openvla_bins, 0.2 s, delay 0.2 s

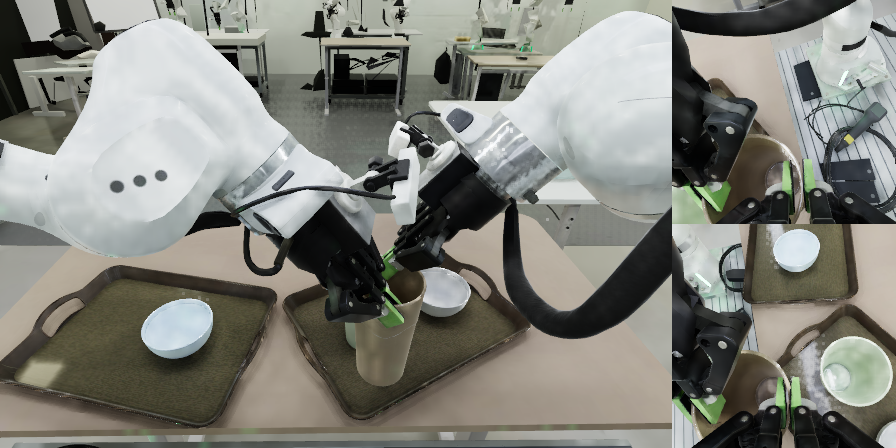R 67 55 484, -61 64 46, 18 -45 87, 7. L 59 98 419, 60 69 40, -18 61 -77, 12. Camera 545, 0 -84 -54

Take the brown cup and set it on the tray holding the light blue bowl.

128 128 128 128 128 128 91 128 128 128 128 129 128 0
